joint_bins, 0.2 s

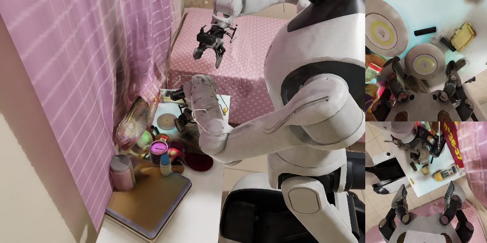R joints -1 0 1 -117 -11 -41 47, 353 -274 233, 21 54 -81, 93 -36 0, 99. L joints 35 -96 -13 -65 43 21 -67, 381 -122 20, 19 -19 -96, -72 -70 0, 103. Camera 174 754 936, 19 -68 -71, -97 -26 -1

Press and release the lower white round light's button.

128 128 128 128 128 128 128 212 126 128 127 126 128 129 123 220
